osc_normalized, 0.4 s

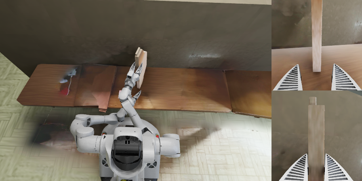R 677 -53 358, 94 -33 4, -33 -94 8, 44. L 578 -37 58, 90 -37 -25, -36 -93 8, 88. Camera -99 -22 1349, 46 -1 -89, 2 -100 2

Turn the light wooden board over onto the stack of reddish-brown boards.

[0.000, 0.000, 0.000, 0.000, 0.000, 0.000, 1.00, 0.247, -0.120, -0.075, -0.012, -0.017, 0.000, -0.50]
